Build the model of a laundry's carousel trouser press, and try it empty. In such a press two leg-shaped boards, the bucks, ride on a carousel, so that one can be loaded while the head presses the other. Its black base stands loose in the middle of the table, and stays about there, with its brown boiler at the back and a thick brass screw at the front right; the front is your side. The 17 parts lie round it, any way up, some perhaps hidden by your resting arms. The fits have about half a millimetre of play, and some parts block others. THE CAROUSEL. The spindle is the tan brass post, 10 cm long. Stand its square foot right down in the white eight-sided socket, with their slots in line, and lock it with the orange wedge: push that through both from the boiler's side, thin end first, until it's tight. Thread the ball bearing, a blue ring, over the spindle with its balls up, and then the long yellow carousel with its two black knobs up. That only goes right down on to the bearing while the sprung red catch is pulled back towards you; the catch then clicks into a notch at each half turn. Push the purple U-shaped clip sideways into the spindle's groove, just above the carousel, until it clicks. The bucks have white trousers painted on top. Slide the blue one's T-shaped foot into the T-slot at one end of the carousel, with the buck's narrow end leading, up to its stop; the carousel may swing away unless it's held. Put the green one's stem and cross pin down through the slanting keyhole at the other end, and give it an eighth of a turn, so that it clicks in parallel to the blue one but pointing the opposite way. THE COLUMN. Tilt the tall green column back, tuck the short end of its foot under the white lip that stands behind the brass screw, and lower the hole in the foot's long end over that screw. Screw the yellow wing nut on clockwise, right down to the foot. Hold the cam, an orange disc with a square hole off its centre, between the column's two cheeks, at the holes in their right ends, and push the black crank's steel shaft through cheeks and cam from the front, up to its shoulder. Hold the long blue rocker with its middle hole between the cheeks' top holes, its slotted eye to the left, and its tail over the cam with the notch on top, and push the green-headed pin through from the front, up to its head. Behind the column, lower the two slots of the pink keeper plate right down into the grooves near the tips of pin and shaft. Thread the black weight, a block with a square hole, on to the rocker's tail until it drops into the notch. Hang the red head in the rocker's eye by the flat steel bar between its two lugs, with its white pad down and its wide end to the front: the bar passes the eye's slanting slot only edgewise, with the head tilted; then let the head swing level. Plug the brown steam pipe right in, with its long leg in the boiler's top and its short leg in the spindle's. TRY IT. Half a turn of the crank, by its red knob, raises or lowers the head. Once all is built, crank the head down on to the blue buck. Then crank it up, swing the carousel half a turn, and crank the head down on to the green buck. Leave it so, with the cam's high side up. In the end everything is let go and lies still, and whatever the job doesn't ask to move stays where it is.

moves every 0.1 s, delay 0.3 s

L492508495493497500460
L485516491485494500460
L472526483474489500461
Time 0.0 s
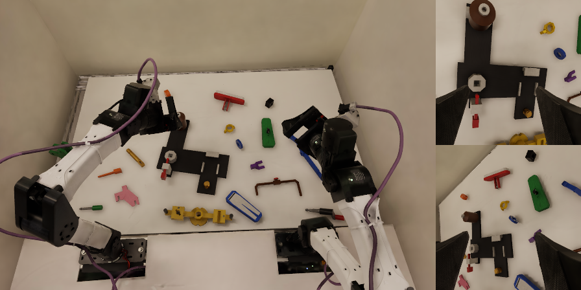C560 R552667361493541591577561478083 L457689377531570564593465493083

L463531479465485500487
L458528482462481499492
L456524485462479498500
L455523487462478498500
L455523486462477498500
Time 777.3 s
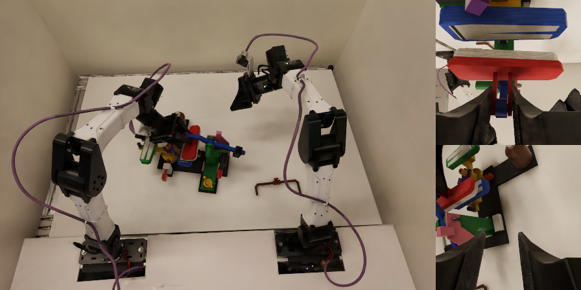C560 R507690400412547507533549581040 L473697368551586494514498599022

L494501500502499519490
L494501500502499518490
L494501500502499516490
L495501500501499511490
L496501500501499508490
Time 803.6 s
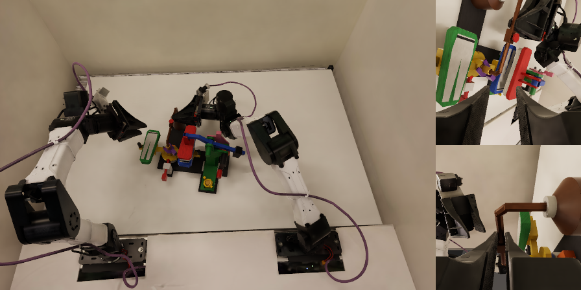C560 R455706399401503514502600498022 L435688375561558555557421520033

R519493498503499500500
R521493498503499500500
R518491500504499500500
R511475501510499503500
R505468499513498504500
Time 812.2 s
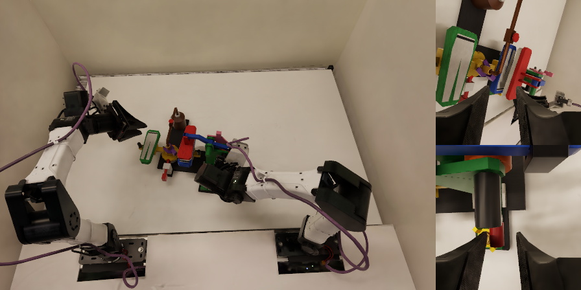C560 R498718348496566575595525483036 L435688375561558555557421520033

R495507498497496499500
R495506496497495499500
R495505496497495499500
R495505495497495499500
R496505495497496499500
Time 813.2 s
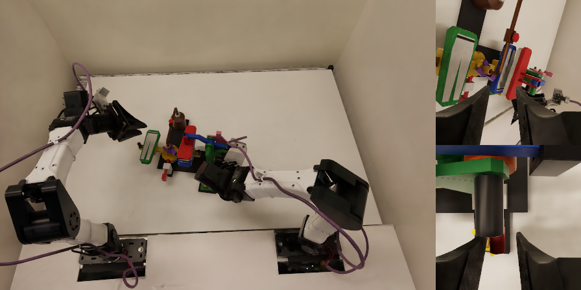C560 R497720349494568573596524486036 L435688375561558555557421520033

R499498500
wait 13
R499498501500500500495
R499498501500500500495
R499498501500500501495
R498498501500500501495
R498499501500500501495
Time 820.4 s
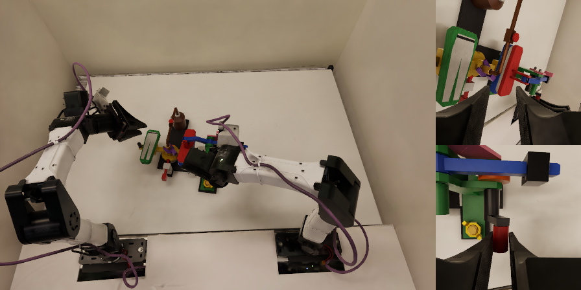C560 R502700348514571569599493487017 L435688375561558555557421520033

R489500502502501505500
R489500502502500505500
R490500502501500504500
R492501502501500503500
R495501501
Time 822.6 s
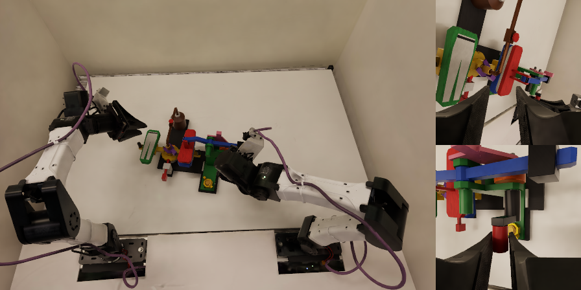C560 R500700348473559576584554489017 L435688375561558555557421520033

R507518500503499509500
R516532499500501502500
R526547497497502494500
R531556494493503481500
R534560492491504469500
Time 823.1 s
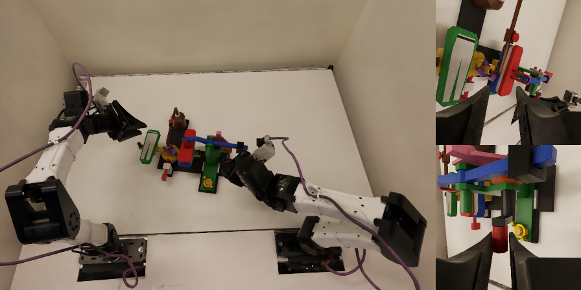C560 R501701348461548578572569493017 L435688375561558555557421520033

R516537495493501467500
R507520499496500465500
R500511501498499469500
R492504503500499477500
R485497505503498492500
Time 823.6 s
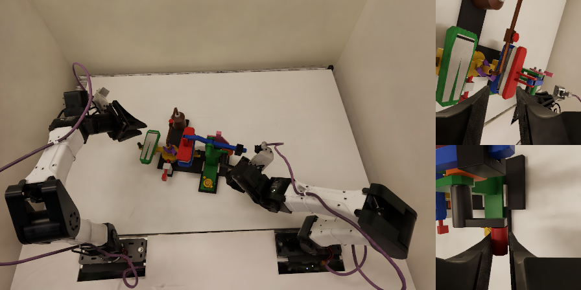C560 R505716347476563574586549485016 L435688375561558555557421520033

R479491507506498504500
R481487507507499515500
R481486508508500522500
R481485508509500527500
R483483506509500530500
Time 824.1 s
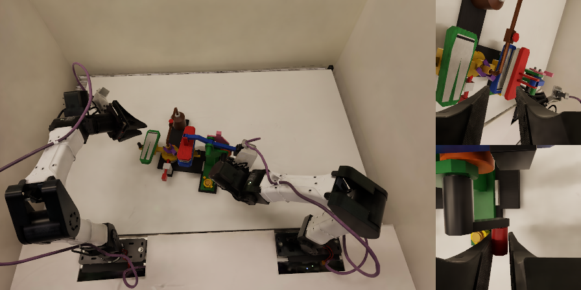C560 R501720348485568572593535486016 L435688375561558555557421520033

R486484504507500528500
R490486503506500526500
R493489502504499521500
R496492501503499518500
R499494500502499513500
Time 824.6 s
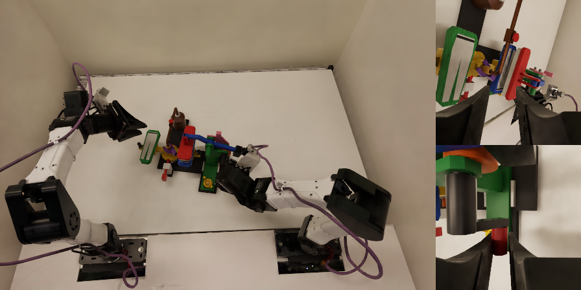C560 R497721348470558576581557489016 L435688375561558555557421520033

R501495499502500509500
R502496499502500506500
R502496499501500505500
R502496499501500504500
R502496499501500503500
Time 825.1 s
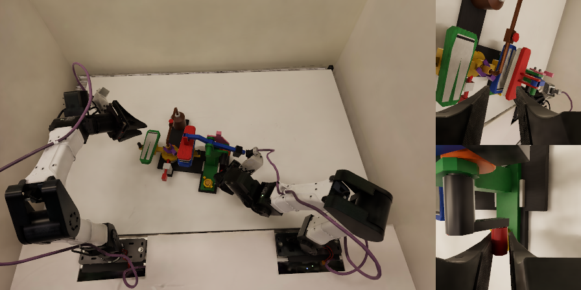C560 R496720349463553577574567490016 L435688375561558555557421520033

R503497499501500503500
R503497499
R502497499
R500497500
R499498500
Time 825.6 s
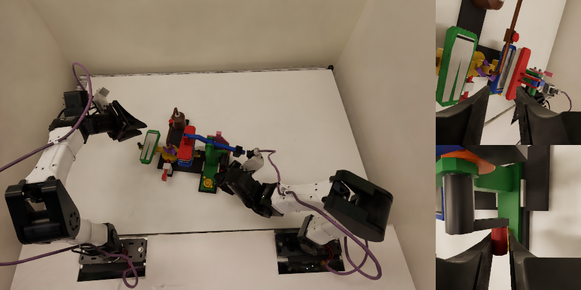C560 R496720348462551577572569490016 L435688375561558555557421520033

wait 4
L498503498504507504495
L496506495509513509495
L492512493516523516500
L488515491522531521500
L484515493524534523500
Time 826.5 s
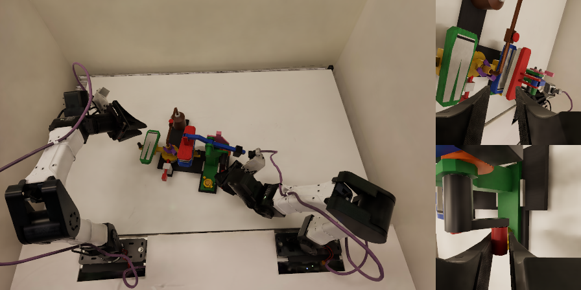C560 R496720348462551577571569490016 L435688374561558554560422517029

L481513495525534523500
L481511497526534523500
L481511498526534523500
L481512498526534522500
L481512499525534522500
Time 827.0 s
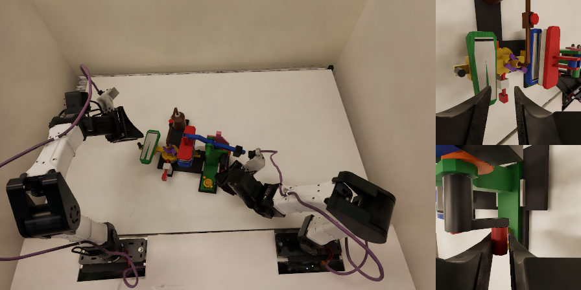C560 R496720348462551577571569490016 L430696372562563546577441476029

L481511499524532522500
L482510500523531521500
L482509502521527519500
L482510503519523518500
L486511503514517515500
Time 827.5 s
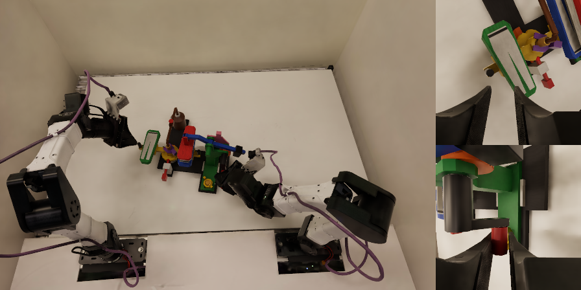C560 R496720348462551577571569490016 L424701371562567540571473435029

L491513502510513512500
L497517498505510508500
L502520495501508505500
L503517495499505503500
L502512496499503502500
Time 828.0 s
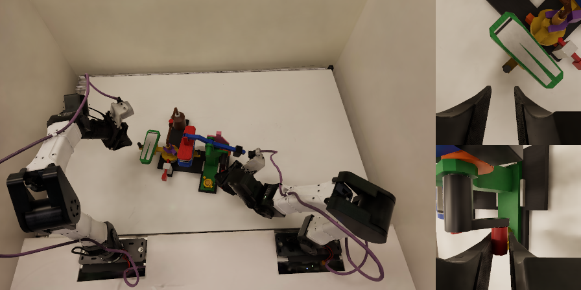C560 R496720348462551577571569490016 L420704372560569540558498418029

L501508497
L500507497
L501506497
L501506496
L501505496
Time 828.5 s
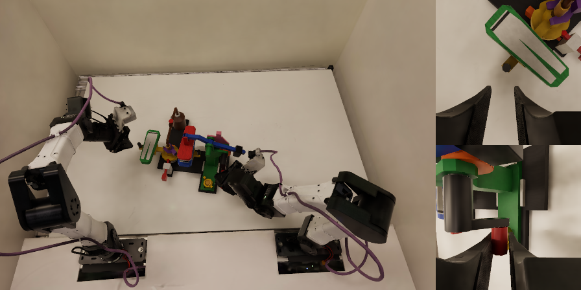C560 R496720348462551577571569490016 L421706372560570539555499417029

L501504497
L500502499
hold
hold
hold
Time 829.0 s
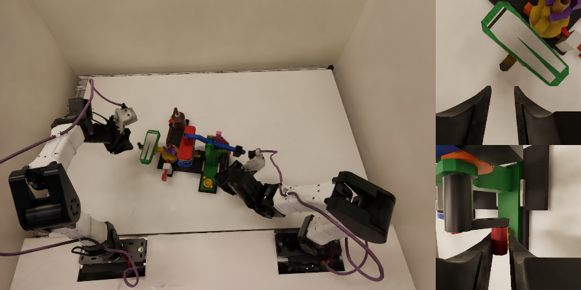C560 R496720348462551577571569490016 L421708371559571538555499416029

L503503502
L506505504
L509509506
L509511507
L508511508
L505507508
L504505507
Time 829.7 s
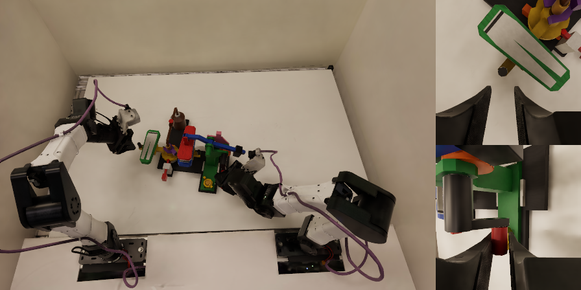C560 R496720348461551577571569490016 L423710372560572536552499415029

L504504506
L505506505
L505505505
L504505505
L503504505
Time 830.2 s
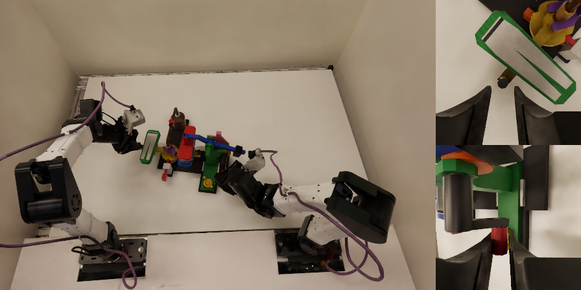C560 R496720348461551577571569490016 L425713374560572536552500415029

L502503503
L501501502
hold
hold
hold
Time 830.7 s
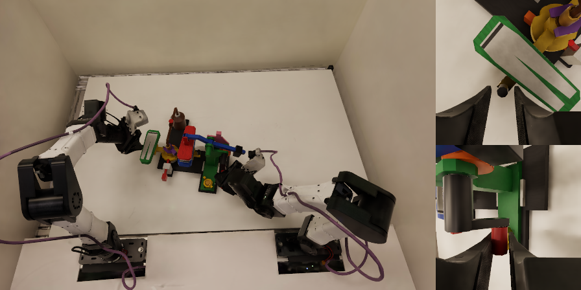C560 R496720348461551577571569490016 L427715375560572537553500415029

L500500501499499499495
L500500501500499499495
L500500501500499499493
L500499501500499499493
L500499500500500500493
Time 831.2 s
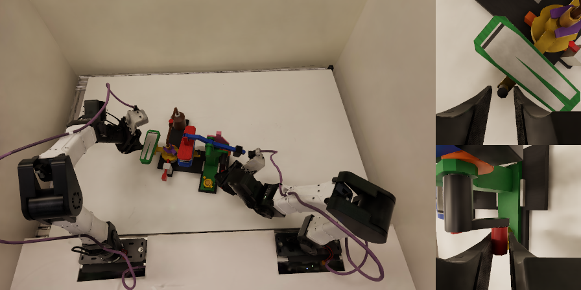C560 R496720348461551577571569490016 L427715375559572537553499415025

L500499500500500500493
L500499500500500500493
L500499500500500500493
L500500500500500500495
L500499500500501500495
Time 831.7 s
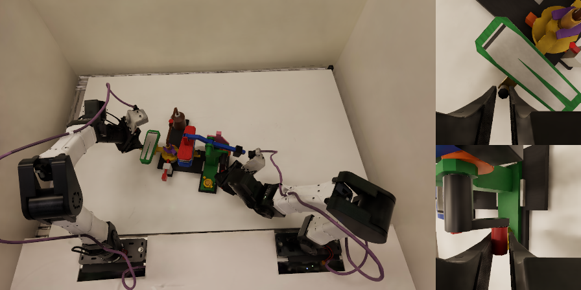C560 R496720348461551577571569490016 L427715375559571537554499416014

L500500500500501500495
L500499500500501500495
L500499500500501500506
hold
hold
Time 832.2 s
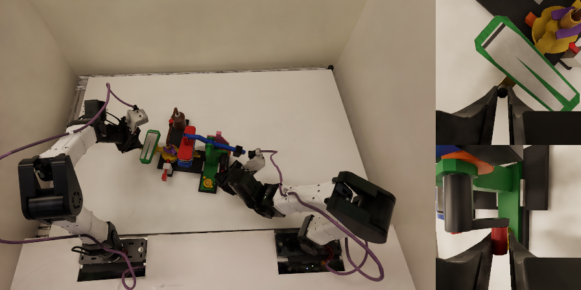C560 R496720348461551577571569490016 L427715375559571537554498416012

hold
L500499496500498500500
L499500492500495500500
L498500484500491500500
L498500477500487500500
L500501470499483499500
L502502468499481499500
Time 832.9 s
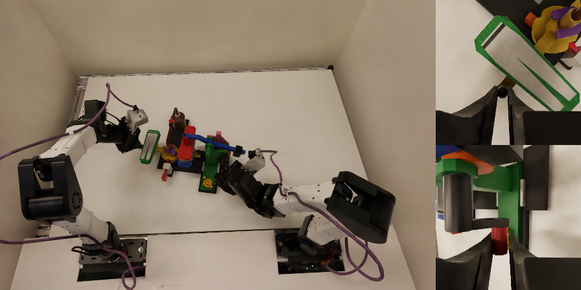C560 R496720348461551577571569490016 L427715374559571539556499417012

L506501469499479499500
L508501471500478499500
L511501474500477499500
L512501477500476498500
L514501480500475498500
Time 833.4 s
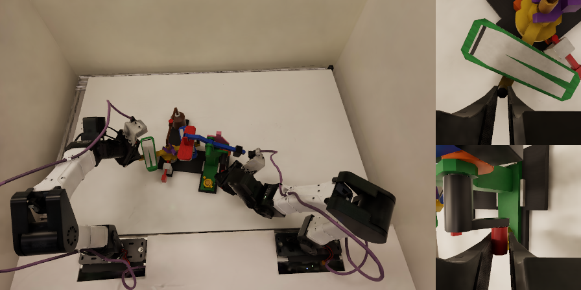C560 R496720348461551577571569490016 L428715361550572548570499428012

L515502482500474498500
L516502485501473498500
L517502487501472498500
L516502491501470498500
L515501494501469498500
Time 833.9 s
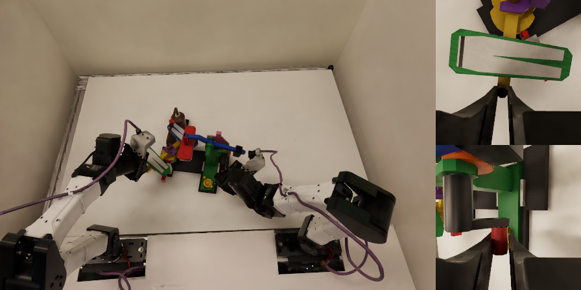C560 R496720348461551577571569490016 L437715350540572556582499443012

L515502497502468498500
L515502499502467498500
L518499502502468498500
L519497503502468497500
L519497506502469498500
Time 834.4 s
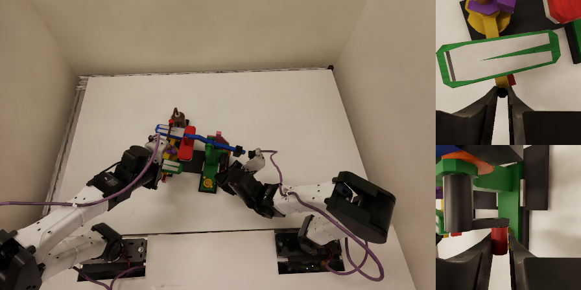C560 R496720348461551577571569490016 L449715345527572564593500462012

L516497507502471498500
L508498506502476498500
L505499506502478498500
L503499505502481498500
L506499506502483499500
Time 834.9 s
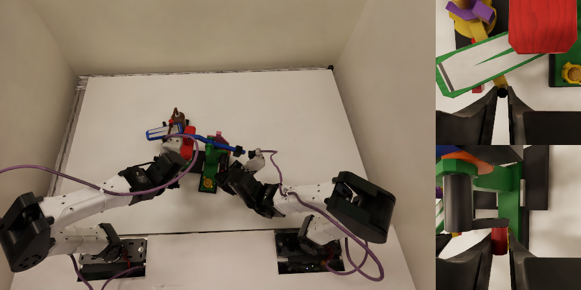C560 R496720348461551577571569490016 L460715346509573568599500487012

L504499505502487499500
L502499505502488499500
L501499505502489499500
L503499505502489499500
L503499505503491499500
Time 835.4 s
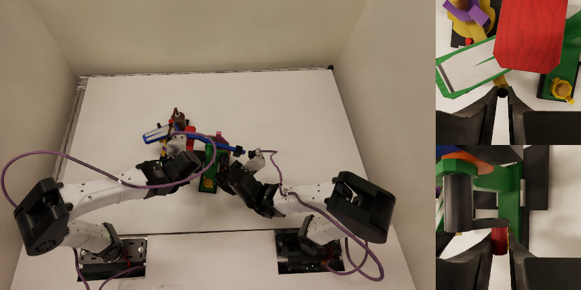C560 R496720348461551577571569490016 L464715347500573569600499501012

L502499505503491499500
L501498504503492499500
L501498504502493499500
L499498504502494499500
L498498503502495499500
